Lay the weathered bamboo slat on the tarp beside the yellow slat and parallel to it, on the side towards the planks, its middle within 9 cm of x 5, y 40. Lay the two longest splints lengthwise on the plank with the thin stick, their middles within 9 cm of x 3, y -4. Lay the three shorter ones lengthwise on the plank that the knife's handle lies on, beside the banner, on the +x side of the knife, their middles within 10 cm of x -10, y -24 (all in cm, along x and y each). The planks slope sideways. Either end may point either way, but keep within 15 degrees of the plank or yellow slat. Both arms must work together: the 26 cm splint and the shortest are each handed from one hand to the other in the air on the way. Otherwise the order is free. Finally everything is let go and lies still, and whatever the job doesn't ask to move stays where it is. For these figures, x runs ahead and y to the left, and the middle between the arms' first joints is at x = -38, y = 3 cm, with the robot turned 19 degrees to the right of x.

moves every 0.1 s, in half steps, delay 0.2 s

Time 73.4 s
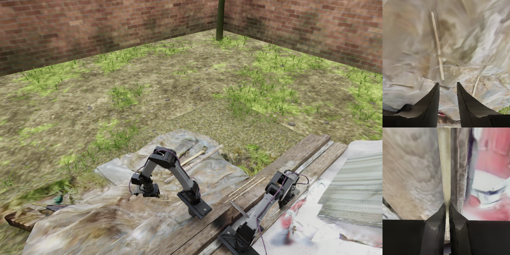C538 R651818448508597476558476422003 L446822471508599509488492599023

R500504497 L518514486495502494500
R500504497 L518514486495502494500
R500504497 L516514484495502494500
R500504497 L516514484495502494500
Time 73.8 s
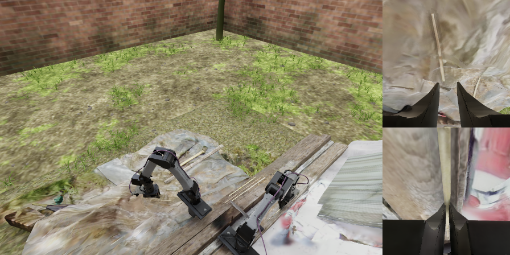C538 R651818448508597476559477423003 L446823470509599509489492599023

L518514486495502494500
L515512486496500495500
L515512486496500495500
R498504499 L515512486496500495500
L516512487495500494500
L516512487496502495500
L515512489495502497500
R500502497 L514510488495502497500
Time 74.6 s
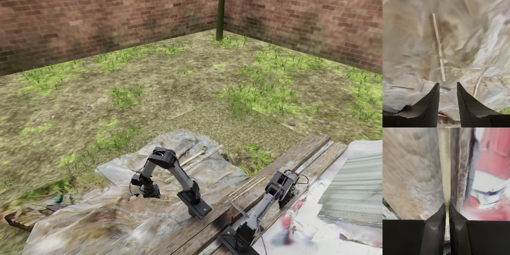C538 R651818448508597476560477423003 L446823470509599509489492599023

R500502497 L514510488495500497500
R500502497 L513510489495500497500
L513510489496500495500
L513510489
L513510489
L513508489
L511508491
L511508491
L511508491
L511508491
L511508491
L510508490
L509506491
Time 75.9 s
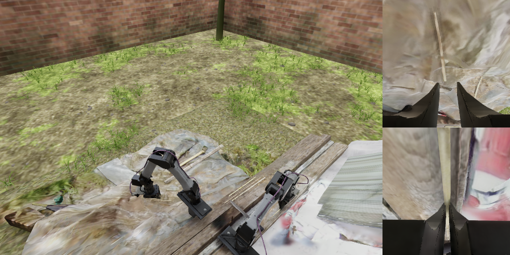C538 R651818448508597476560477423003 L447824470510599508489493599023

L506504495
L505502496
L505502496
L504502498
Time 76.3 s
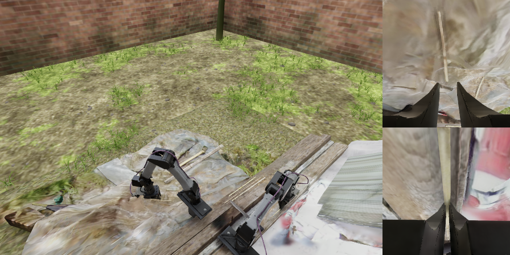C538 R651818448508597476560477423003 L447824469511599507488494599023

L504502498
L504502498
L504502498
L504502498
L504502498
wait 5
R498502499500500500514 L501516506499500502500
R498502499500500500513 L503534512498500503500
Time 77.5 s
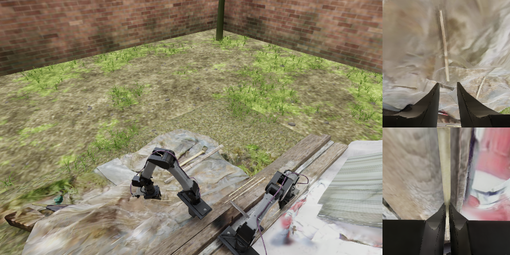C538 R651818448508597476560477423003 L448824469511599507489494599023

R498502499499500502510 L505548511497500505500
R502500494 L507550507
R502500494 L503538502498498503500
R502500494 L500530497
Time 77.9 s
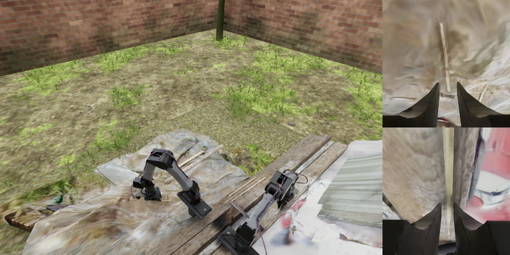C538 R650818449508597477560477424015 L448830469509599506489495599023

R502500494 L497514498499498502476
R502500494 L496506502499498502476
R502500494 L497506508502498501491
R502502494 L497506510
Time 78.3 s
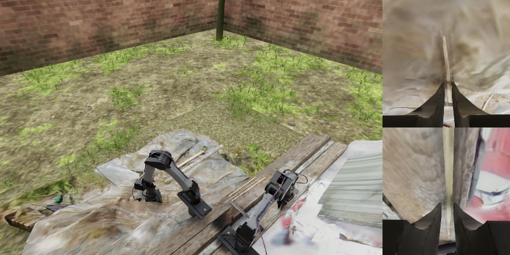C538 R650818449508597477560477424015 L448834467508600504489497599006

R502500494 L497504510
R502500494 L497504510
R502500494 L497504510
R502500494 L497504510
R502500494 L496504509
R502500494 L497504508
R502500494 L497504508
R502500494 L497504508
R502502494 L497504505
R502500494 L495504507
R502500494 L495504507
R502502494 L495504507
R502500494 L495504507
R502500494 L495504507
R502502494 L495504507
R502500494 L462464515505498511497
R502500494 L428422522508498520497
R502500494 L427380541509500521497
R502500494 L433346556509502521497
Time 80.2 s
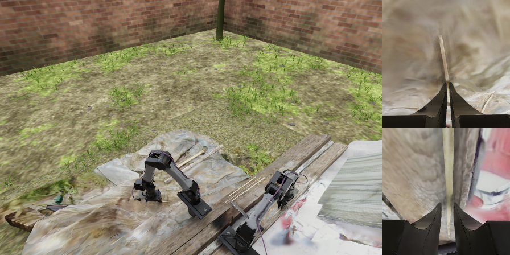C538 R650818449508597477560477424015 L448834468508600504489497599003

R502500494 L478370600510506517497
R502500494 L517406638509510511497
R509450511506502495500 L577446643506510499497
R516400529513502489500 L611462631503508492497
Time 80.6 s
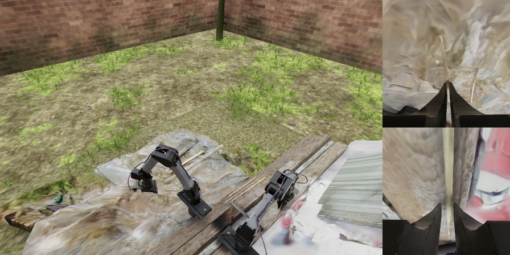C538 R650818449508597477560477424015 L443816480502600505494495600003

R505360541516502492500 L619460619502504494497
R503324558523504492500 L624458613503502495497
R480332587525516493500 L627454605505502496497
R449360609522526496500 L634452595505500496497
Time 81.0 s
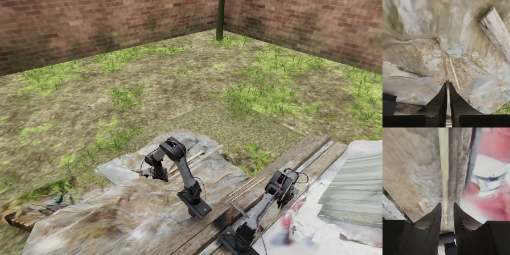C538 R648812447504596473561476425015 L460814499506600504504496600003

R413402629524542500505 L644454578505500496497
R390446637525554503505 L649454567505502496497
R370468631523564509506 L654454549505502493497
R363462626525570510500 L657454538505502493497
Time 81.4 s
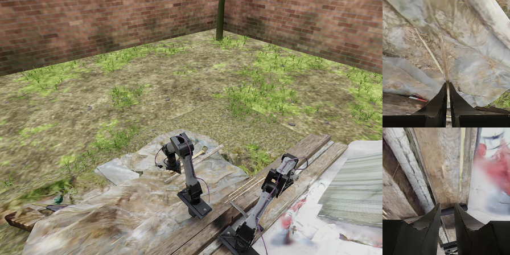C538 R639792463502598479552481417019 L487810515508600503513496599003

R358448617529572508505 L661454519503500492497
R350440607529574508500 L663456506502500494497
R342430594526574509505 L664456487500500493497
R340414590527574507500 L661456475501500491497
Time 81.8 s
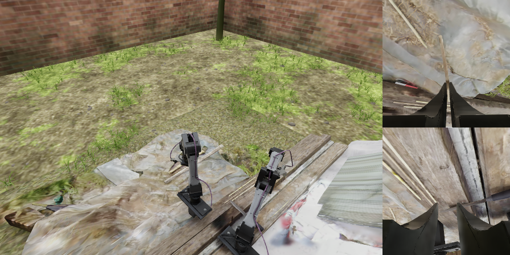C538 R617794479494599484526486405025 L514807520511599502521495598003

R339410581528572505505 L653456457501500491497
R338416569526572509500 L649456446500500493497
R351432554523566509500 L633460438499500492497
R365446544520562510500 L618462434499498492497
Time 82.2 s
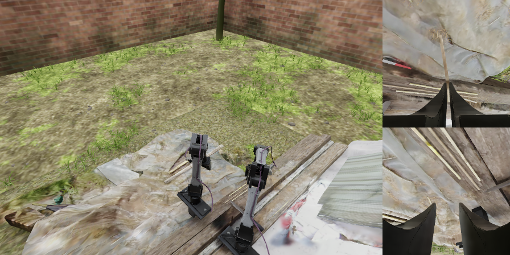C538 R592791491492600495498495400031 L541803514513599501529495596003

R409496528508548506500 L586488434493496495497
R447540516500536503500 L565510436490496500497
R477540511500524500500 L531524460492494501497
R491532506498516499500 L508530486496494499497
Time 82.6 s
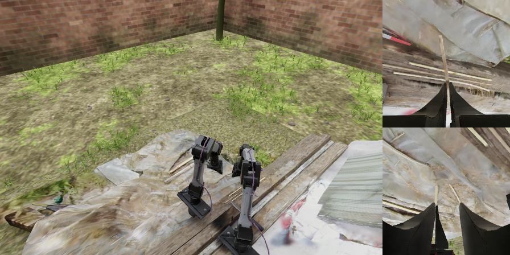C538 R576793495491600502478500402031 L556802504514599498532497595003

R494510505498510499500 L496518495496496499497
R493496507501506498500 L495504494
R491486509503506500500 L498494496
R491484509 L498494499
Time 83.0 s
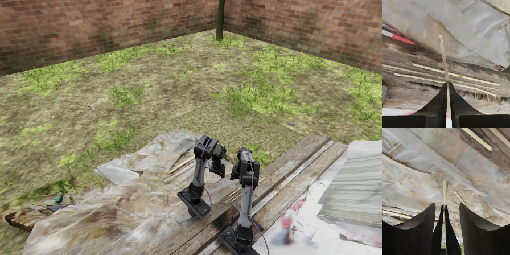C538 R575801495492600500471498404031 L559807501513599496531500595003

R491484509 L500494497
R491484509 L498494499
R491484509 L498492499
R491484509 L498492499
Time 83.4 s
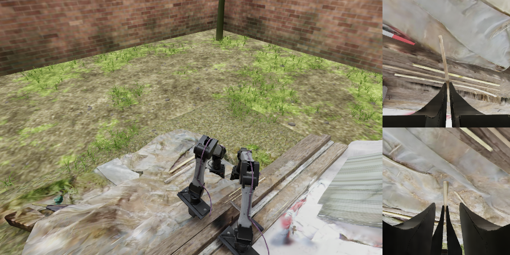C538 R575801495492600500470498405031 L559807501513599495531500595003

R494484508 L498492499
R498484506 L498492499
R500484507 L498492499
R501484506 L500492497
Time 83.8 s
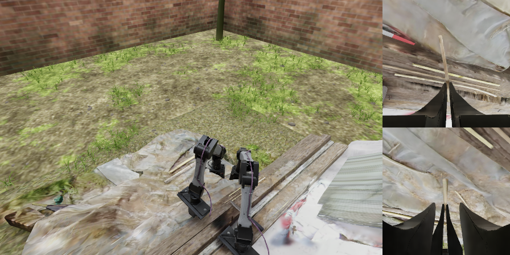C538 R574801496492600500469498405031 L559807501513599495531500595003

R501484506 L501492498
R501484506 L502494501
R501486506 L502494501
R501484506 L500494500
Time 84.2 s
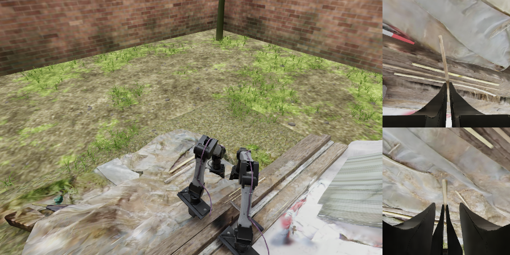C538 R574801496492600500469498405031 L559807501514599495531501595003

R501486506 L500494500
R501486506 L500494500
R501486506 L500494500
R493504507505500503500 L500494500
R484524508504500508500 L500494500
R478544504500502510500 L500494500
R471560492495502511500 L500494500
R483556490494502505500 L502494501
R493544490496500499500
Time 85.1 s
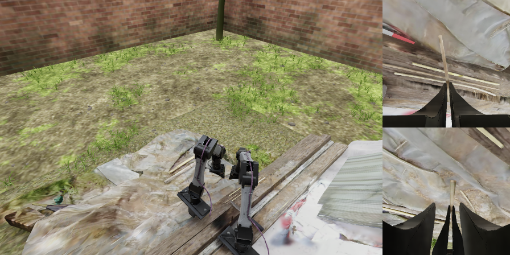C538 R573803499491599505468502405031 L559806501514599495531500595003

R499524494
R500518493
R500516490
R500516490
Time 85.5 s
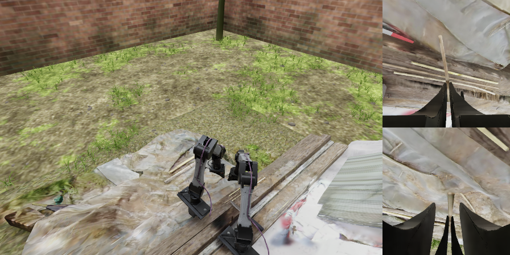C538 R572807498491599505468501405031 L559806501514599496531500595003

R499516492
R500514493
R500514493
R500514493
R500514493
R500514493
R500514493
R500514493
R500514493
R499510494
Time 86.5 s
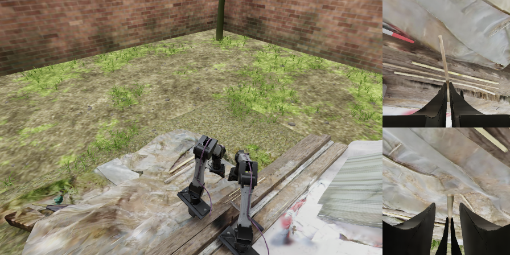C538 R572807498491600504468501405031 L559806501514599496531500595003

R498508496
R498504499
R498504499
R498504499
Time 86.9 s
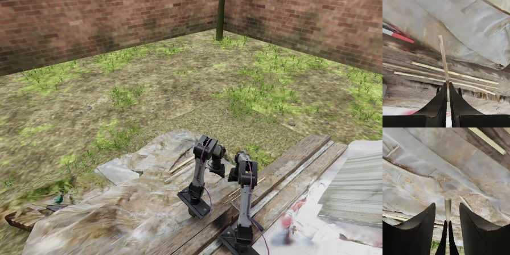C538 R572808497491600503468500405031 L559806501514599496531500595003

R500504500
R501504498
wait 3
R500502500499500502469
R500502500499500502469
R500500500500500500487
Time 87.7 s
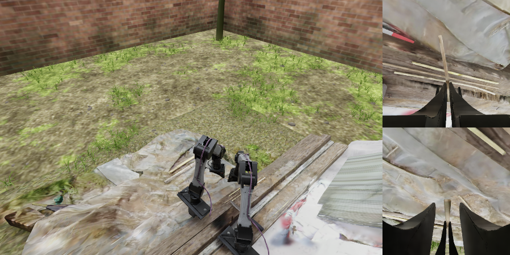C538 R572809497491600503468500405013 L559806501514599496531500595003

hold
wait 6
L499500502501500498521
L499500502501500498521
L500500500500500500516
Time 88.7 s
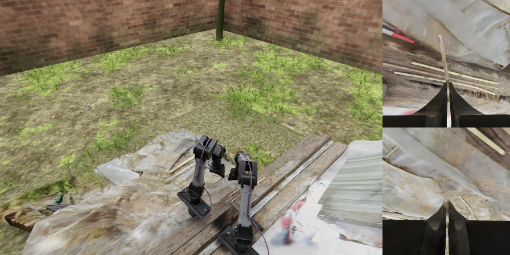C538 R572809497491600503468500405003 L559806501514599496530500595005

hold
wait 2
L499460522510500497500
L503418541519500491500
R527486507502494504498 L457430543518494498500
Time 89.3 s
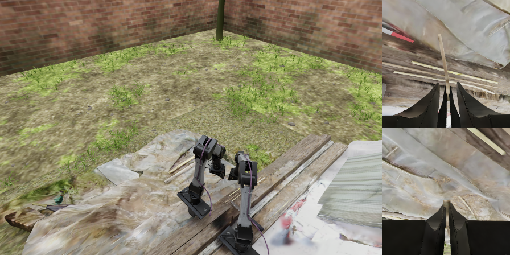C538 R572809497491600503468500405003 L559805501514599495530500595023

R554472514504488508498 L408466533511490508500
R596474502502474504498 L368528516500482517500
R633478492501464498498 L354566511499480519500
R647484470497450498498 L349586495496480519507
